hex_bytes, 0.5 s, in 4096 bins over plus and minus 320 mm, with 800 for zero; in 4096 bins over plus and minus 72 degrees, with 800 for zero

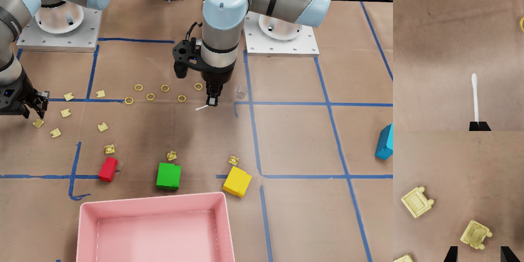R -401 770 475, 0 100 1, -100 0 -3, 36. L 82 690 478, 3 100 -1, 15 1 99, 2. Camera 804, 5 87 49, 100 -6 0

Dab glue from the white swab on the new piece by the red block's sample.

80080080080080080097468E9D88997F07E9800FF9
